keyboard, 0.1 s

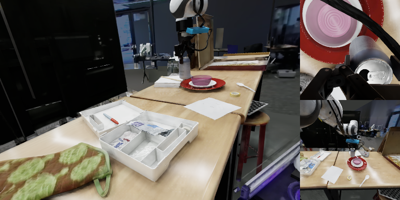R 193 128 921, 1 100 0, -81 1 -59, 65. Camera 286, -4 35 94, 99 10 0

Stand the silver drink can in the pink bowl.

> d14 r1 w2 x40
